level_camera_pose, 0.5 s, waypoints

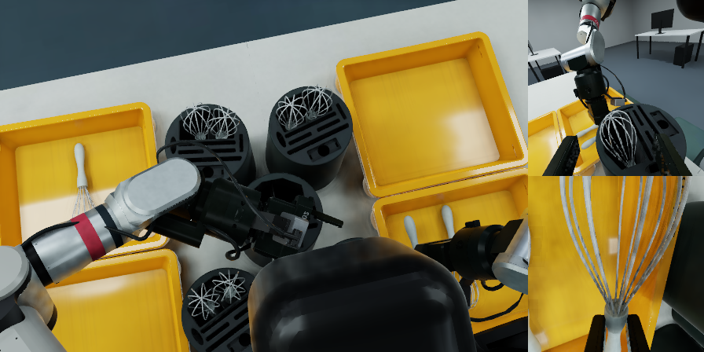R 304 1024 83, -37 93 4, -92 -36 -16, 14. L 99 809 81, 93 15 -32, -34 11 -93, 62. Camera 1097, 0 97 23, 100 0 0
R576756271463593504408464484014 L525702270593515468466511407062

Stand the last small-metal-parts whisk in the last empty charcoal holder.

R576756271463593504408464484000 L464707296565575491438546437063
